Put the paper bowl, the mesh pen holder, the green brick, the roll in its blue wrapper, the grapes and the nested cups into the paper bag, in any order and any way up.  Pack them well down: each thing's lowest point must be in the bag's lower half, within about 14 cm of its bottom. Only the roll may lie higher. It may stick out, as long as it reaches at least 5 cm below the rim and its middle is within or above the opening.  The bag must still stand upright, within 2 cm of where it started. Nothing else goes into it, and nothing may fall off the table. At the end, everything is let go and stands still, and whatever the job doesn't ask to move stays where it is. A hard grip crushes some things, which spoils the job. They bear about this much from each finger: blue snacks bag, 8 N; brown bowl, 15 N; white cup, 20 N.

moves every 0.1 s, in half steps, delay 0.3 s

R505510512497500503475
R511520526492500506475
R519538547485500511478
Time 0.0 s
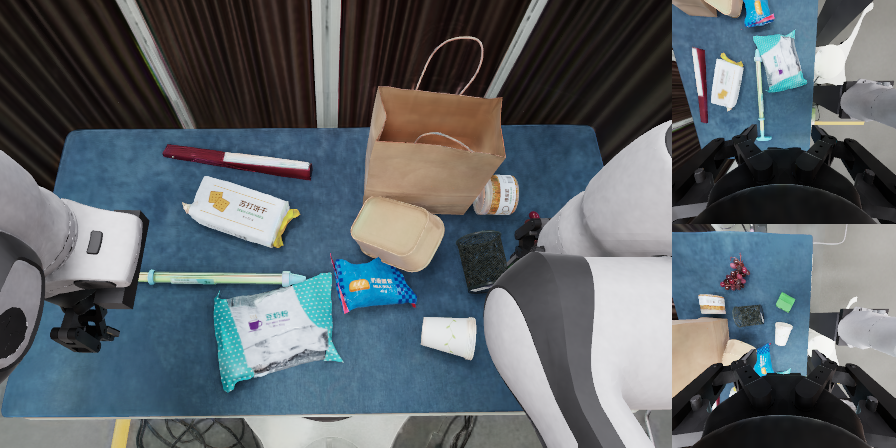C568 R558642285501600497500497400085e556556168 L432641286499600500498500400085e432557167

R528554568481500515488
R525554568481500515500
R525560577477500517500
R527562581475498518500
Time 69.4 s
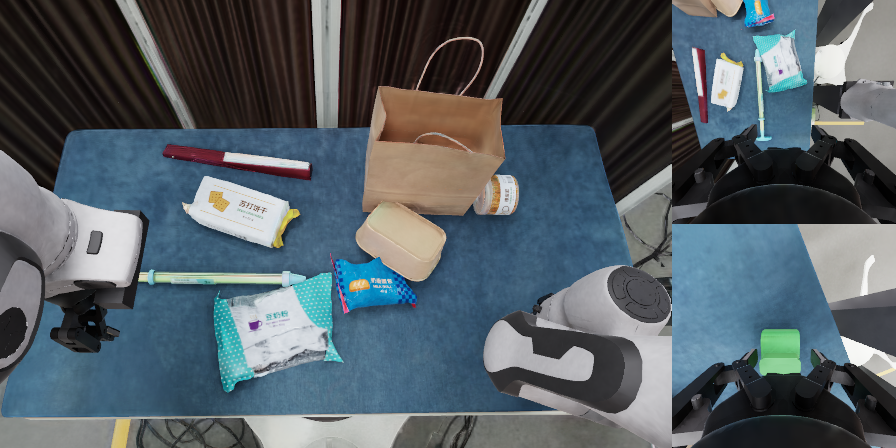C568 R584709281499600498455498411082e564552225 L432641286499600500498500400085e432557167

R500514508
R503508508504500498468
R503504508504500498468
R503502508504500498471
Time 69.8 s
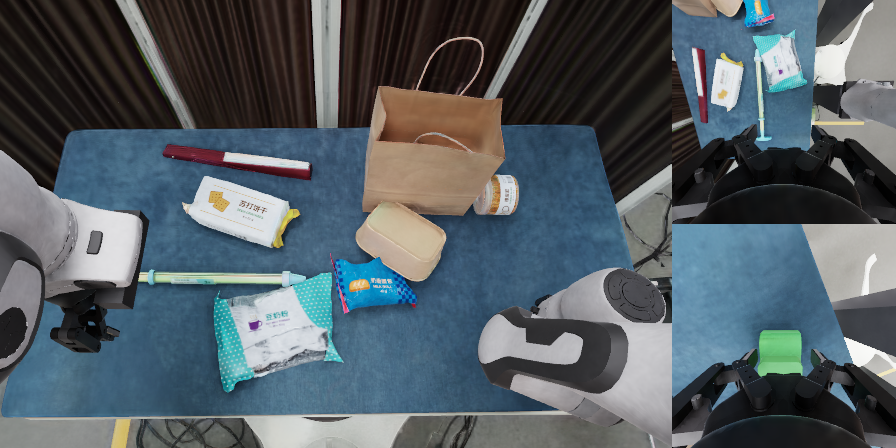C568 R584711281499600498455497411082e563553228 L432641286499600500498500400085e432557167

R503502508504502498481
R503502506503500500490
R500502503503500500490
R500502503501500499490
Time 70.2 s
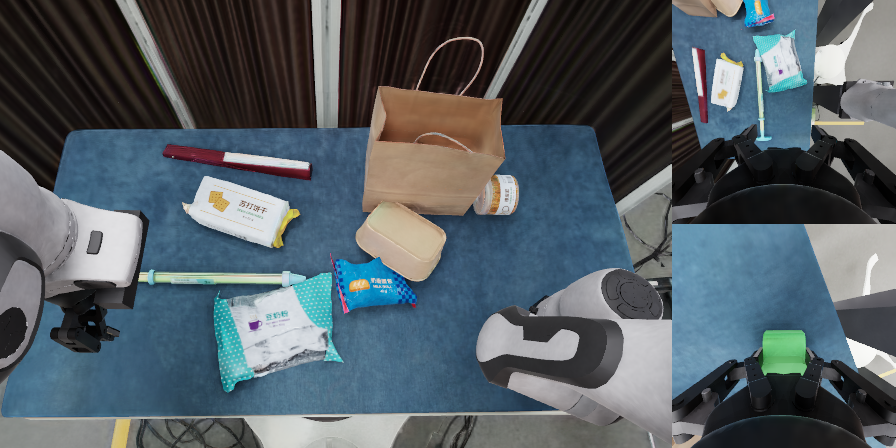C568 R584711281499600499455499411059e563553229 L432641286499600500498500400085e432557167

hold
hold
R500504497
R500504497
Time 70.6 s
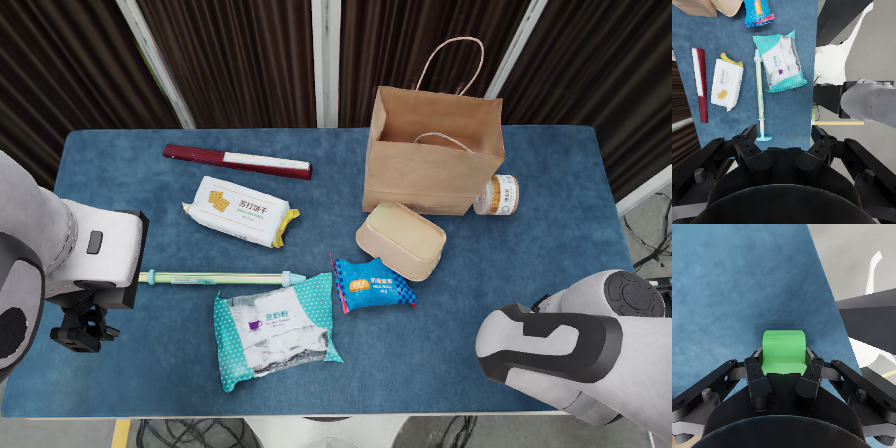C568 R584711282499600500455500411059e563553230 L432641286499600500498500400085e432557167

R500502497
R500502497
R500502497
R500502497
R501502496
R501502496
R501502496
R501502496
R501502496
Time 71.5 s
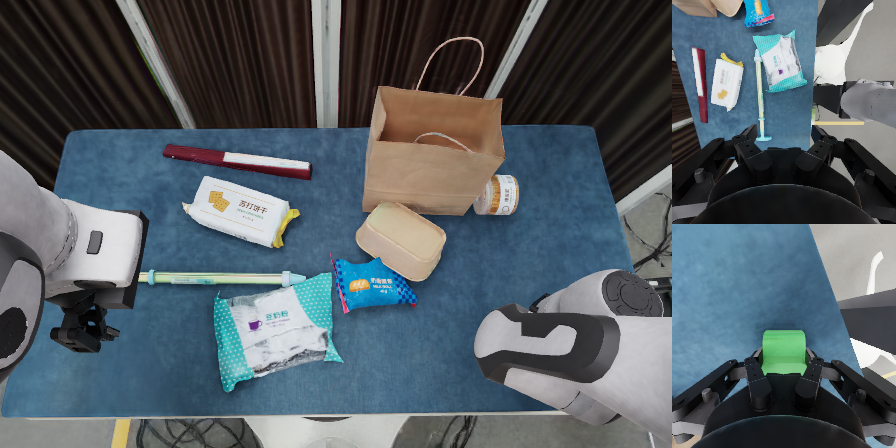C568 R584711282499600500455500411059e563553230 L432641286499600500498500400085e432557167

R501502496
R501502496
R501502496
R501502496
R500492497
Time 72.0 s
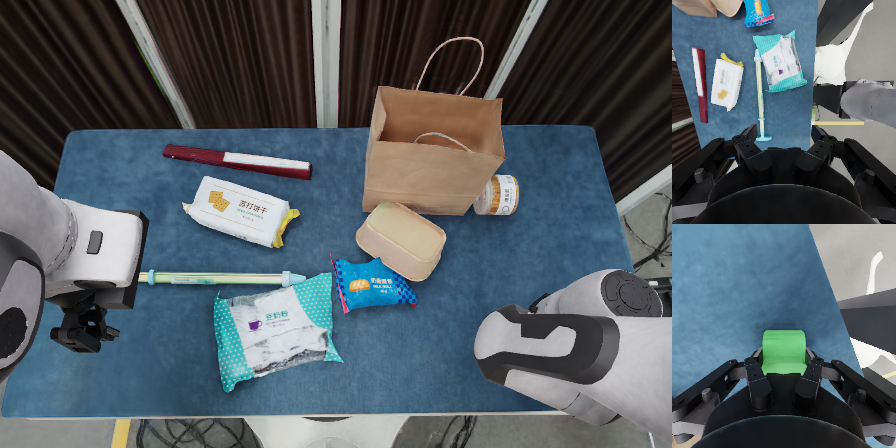C568 R584711282500600500455500411059e563553230 L432641286499600500498500400085e432557167

R500480497
R501452501500506500490
R502424507500512500490
R501386523501522499490
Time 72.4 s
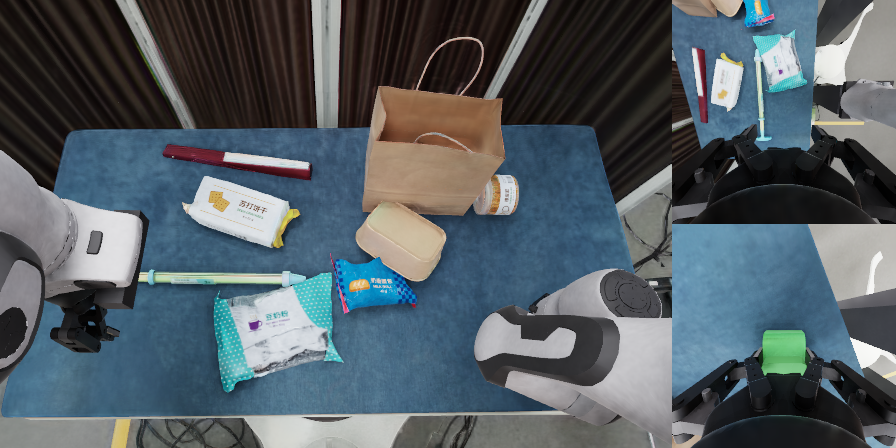C568 R584711282501600500455500411059e563553229 L432641286499600500498500400085e432557167

R498352541504530496490
R499332561507536493490
R501362547505528494490
R501362550507530493490
